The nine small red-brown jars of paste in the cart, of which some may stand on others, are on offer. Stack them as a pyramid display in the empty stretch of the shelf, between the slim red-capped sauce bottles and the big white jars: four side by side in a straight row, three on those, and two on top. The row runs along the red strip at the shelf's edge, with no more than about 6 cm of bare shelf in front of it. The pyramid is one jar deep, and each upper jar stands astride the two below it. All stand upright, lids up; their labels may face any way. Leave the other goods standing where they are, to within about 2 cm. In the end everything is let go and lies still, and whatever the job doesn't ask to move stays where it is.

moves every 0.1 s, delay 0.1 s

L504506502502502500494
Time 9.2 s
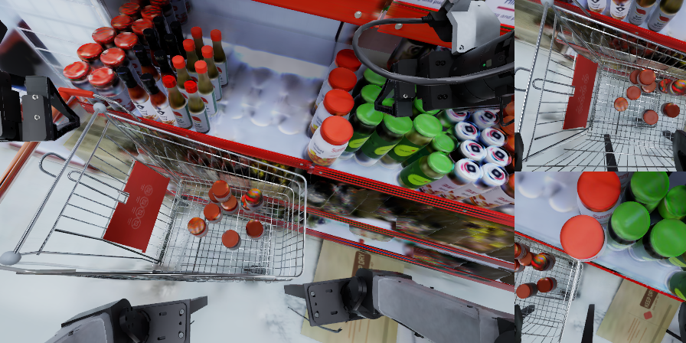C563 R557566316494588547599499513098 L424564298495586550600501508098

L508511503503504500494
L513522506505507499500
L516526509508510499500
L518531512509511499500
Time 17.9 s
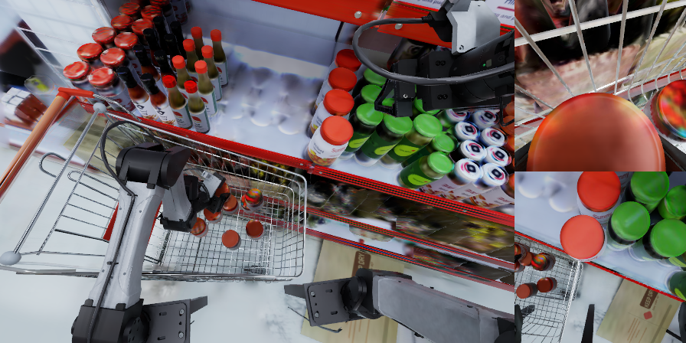C563 R557566316494588547599499513098 L471699328549563560581491443063

L516423509512508498490
L518413509514509498490
L522410500513511498490
L525413492510512499490
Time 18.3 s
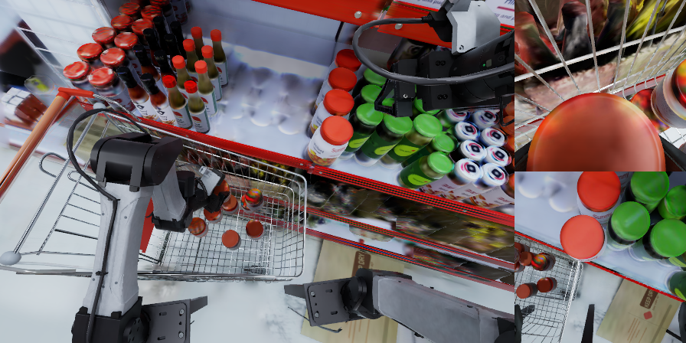C563 R557566316494588547599499513098 L473682325550563559580492440063

L527415490509514499490
L528417490508514500490
L529417493507515500490
L530419494507516500490
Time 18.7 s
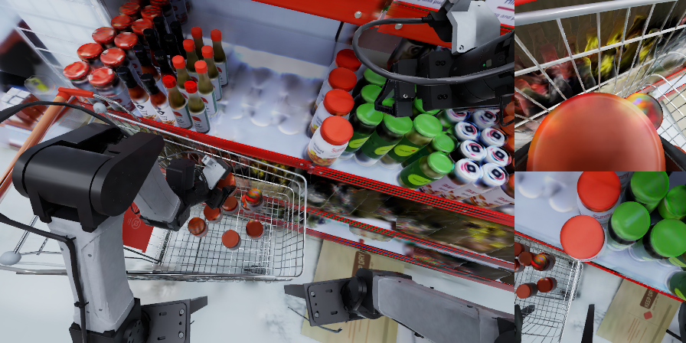C563 R557566316494588547599499513098 L480658322556560557573496432063

L532421495506517500490
L533423497505517500490
L537422499505518500490
L539420500505520500490
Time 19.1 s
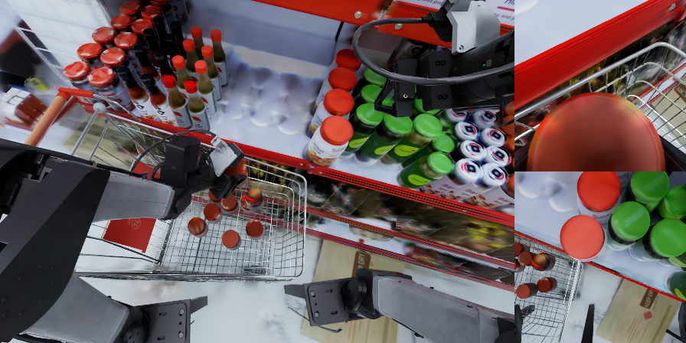C563 R557566316494588547599499513098 L489636322563558551563500423063

L545428504503523500490
L550436508501525501490
L548451512501524501490
L543467514501522501490
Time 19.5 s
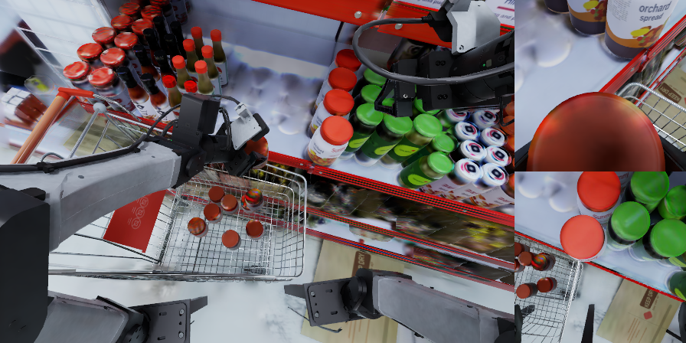C563 R557566316494588547599499513098 L503616327571558540548503412063

L536481513500519501490
L534488516501518500490
L535487521503517499490
L535483523505516497490
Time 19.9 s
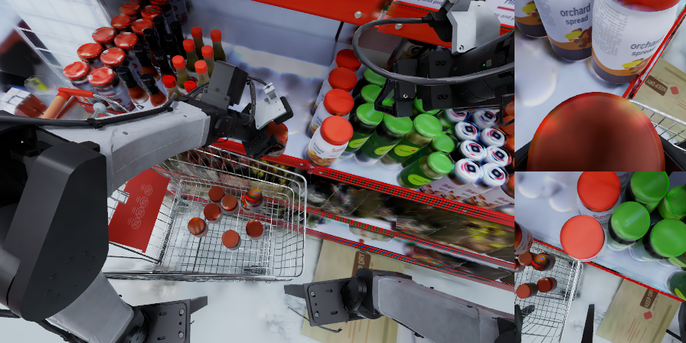C563 R557566316494588547599499513098 L514616334573562526534500406063

L533485522506515496490
L528487518506514496490
L525487515505512496490
L518483508505510495490
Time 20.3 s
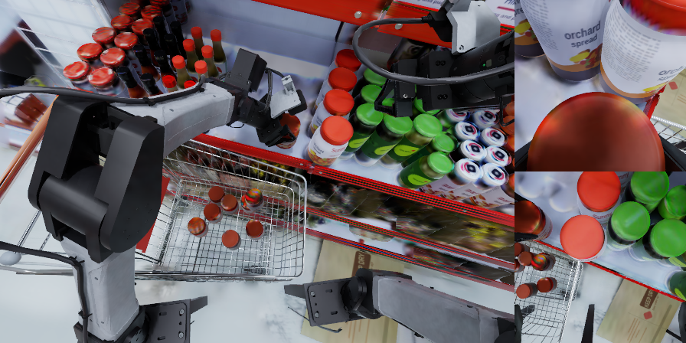C563 R557566316494588547599499513098 L522619343575564520524501403063

L516483504505509495490
L515482503505508495490
L517482506506508494490
L516482506505507494490
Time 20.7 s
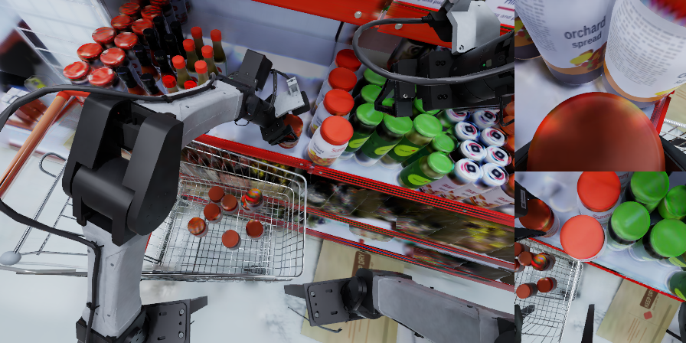C563 R557566316494588547599499513098 L525623345574565516521501402063

L514481504505507494490
L513480503505506494490
L513480503506506494490
L513480503506506494490
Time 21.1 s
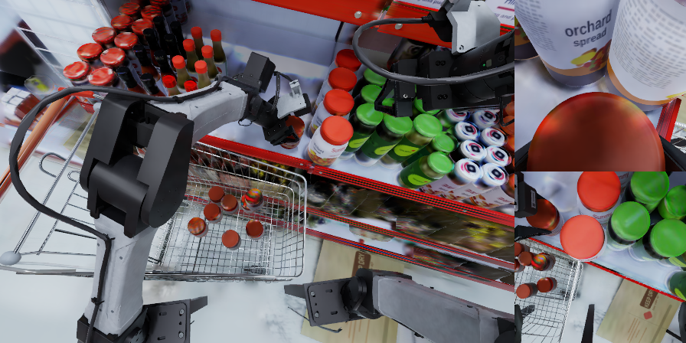C563 R557566316494588547599499513098 L526626347574565515519501402063

L513480503506506493490
L511477503507505493490
L510474503507505493490
L511472504507505493490
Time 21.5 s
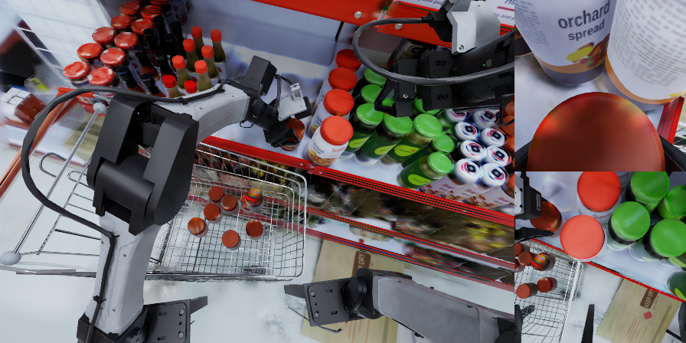C563 R557566316494588547599499513098 L527628347574566514519500402063

L510473503507505493490
L510473503507505493490
L510473503507505493490
L510473503507505493490
L510473503507505493490
L509474503506504494490
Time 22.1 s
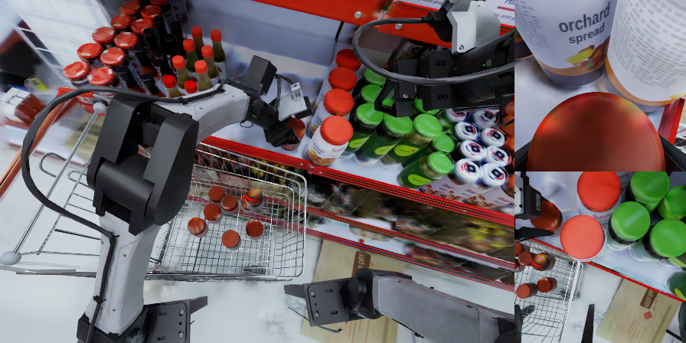C563 R557566316494588547599499513098 L527627347575565514518501402063

L508477503505503495490
L505481502504502496490
L503486501503501497490
L501487501502501498490
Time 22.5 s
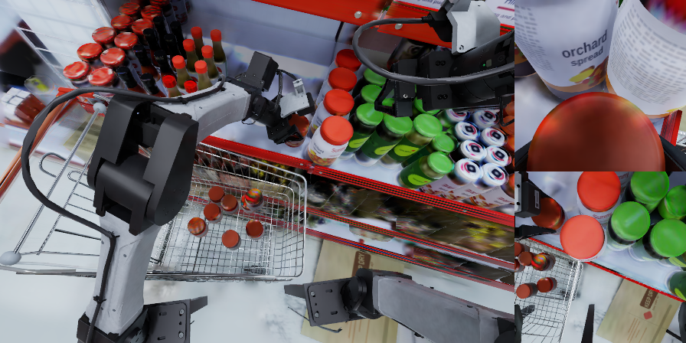C563 R557566316494588547599499513098 L529624347577562514515503401063

L501488501
L501488500
L500489500
L500489500
L500489500
L500489500
L500489500
L500489500
L500490501
L500490501
L500490501
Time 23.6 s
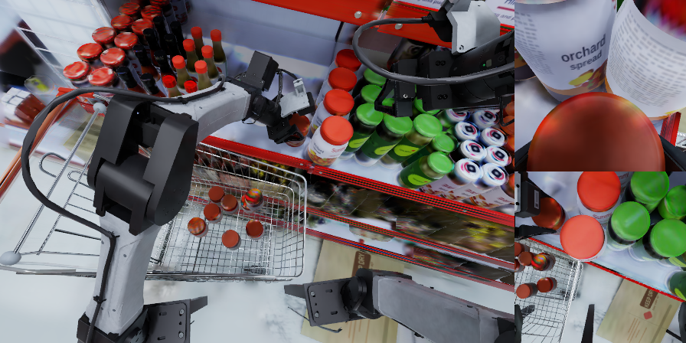C563 R557566316494588547599499513098 L530624347578561514514504401063

L500491501
L500491501
L500492500
L500492500
L499493500
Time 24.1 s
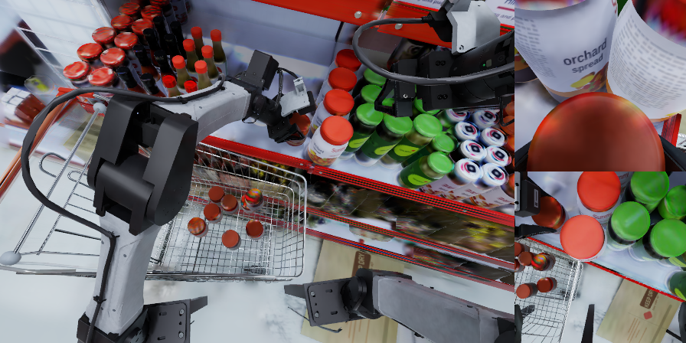C563 R557566316494588547599499513098 L530623348578561514514504401063

L499493500
L497507498498498502490
L494522496495497504490
L494524496495496505490
L493530495495496506490
L493535496495495507490
L494539496495495506490
L496541497496495506490
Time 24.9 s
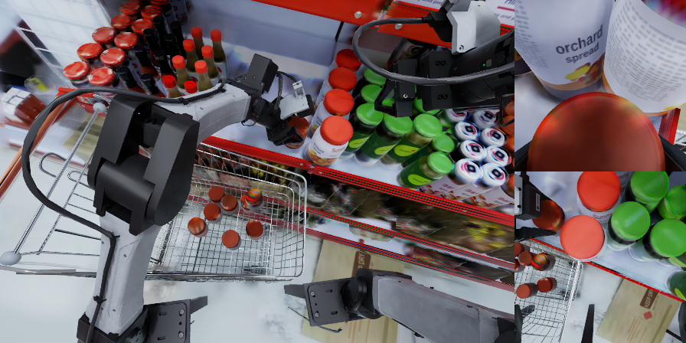C563 R557566316494588547599499513098 L529626347577562513515503401063

L497540498496495505490
L498540498496495505490
L497536499496496505490
L495532499495496505490
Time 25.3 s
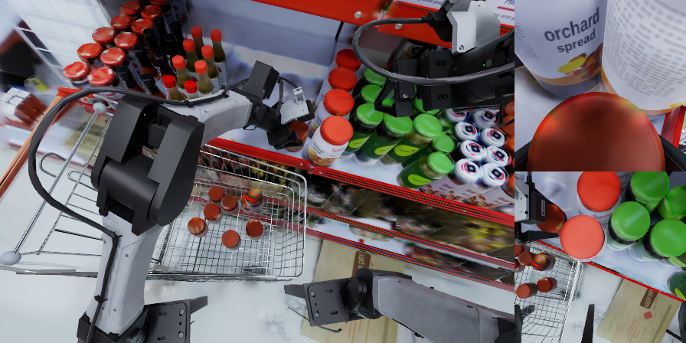C563 R557566316494588547599499513098 L530629346577563514516503401063

L492528499495496505530
L489525499494496506530
L489525499494496506524
L490527496493496506500
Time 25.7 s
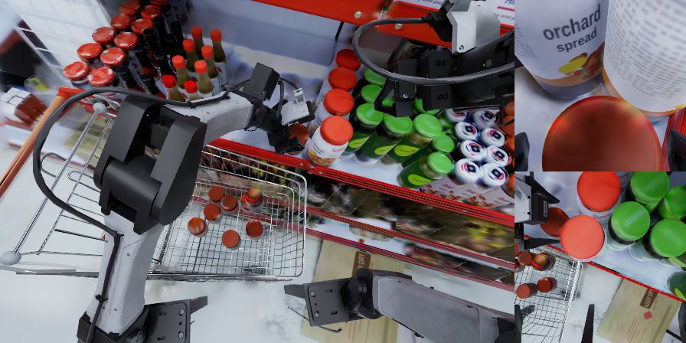C563 R557566316494588547599499513098 L530630347577562515516504401091

L483527489490496508500
L475525484488496509500
L467515480487495509500
L460504478488494509500
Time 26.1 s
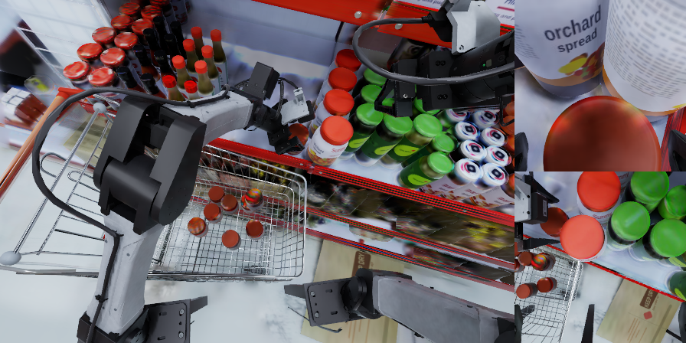C563 R557566316494588547599499513098 L530630346577562515516504401092

L453498477491490509500
L450499475492487509500
L453509476492486509500
L453521477492484510500
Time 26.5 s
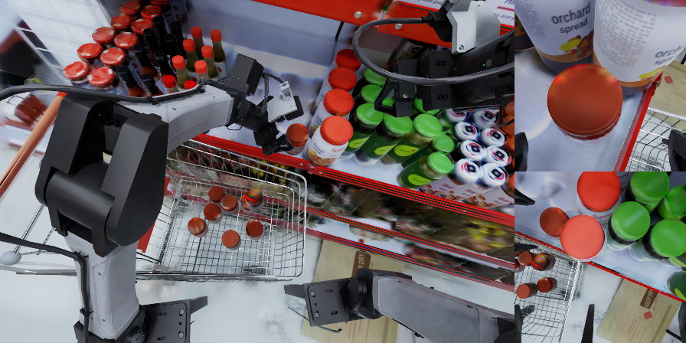C563 R557566316494588547599499513098 L519621340575564517521501402092

L452530476492483510500
L449535472491482511500
L458530480492484510500
L459530482493484509500
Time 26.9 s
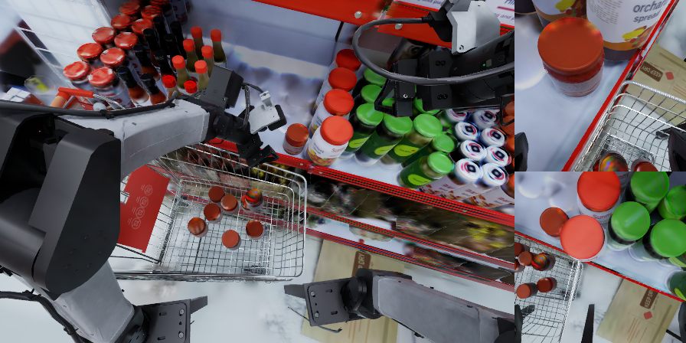C563 R557566316494588547599499513098 L508622332571567523531499405092

L458533480493484509500
L452541472491483510500
L459537477492485509500
L461538479493486509500
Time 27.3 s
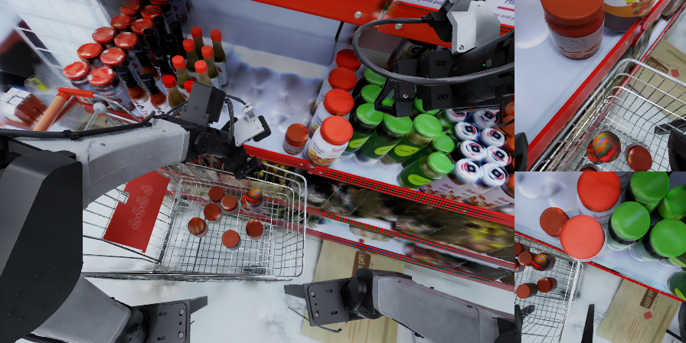C563 R557566316494588547599499513098 L500624327567569528539498408092

L461541479493486508500
L456547474491485509500
L461542478491486508500
L463542479492487508500
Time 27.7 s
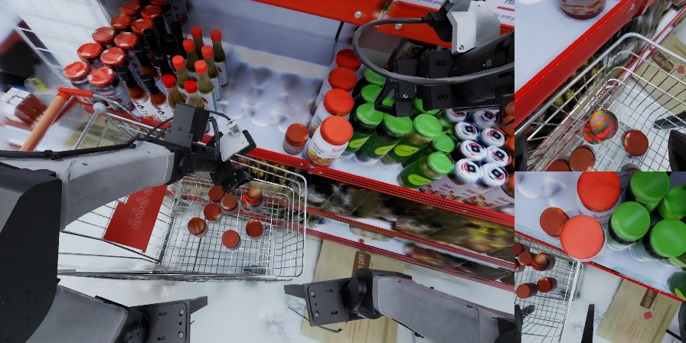C563 R557566316494588547599499513098 L492630321563570532547498412092

L463544479492487508500
L460551474491487508500
L464546477491488508500
L466548477491490508500
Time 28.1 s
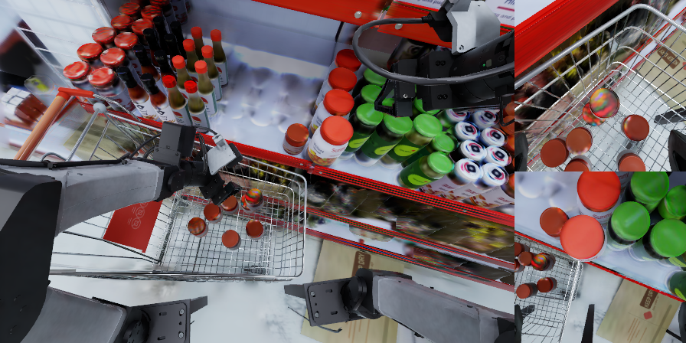C563 R557566316494588547599499513098 L483639315559573535555496416092

L468551477491491508500
L465560471488491509500
L469558470487492509500
L469556470488493508500
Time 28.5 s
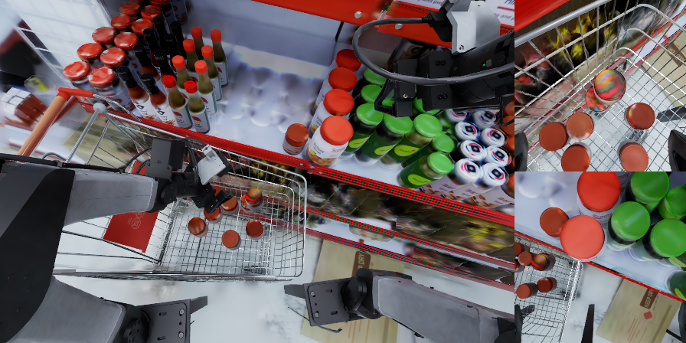C563 R557566316494588547599499513098 L476647312556574537560495420092

L468555471490493508500
L465561467489492507500
L470554467489493507500
L473552468490494506500
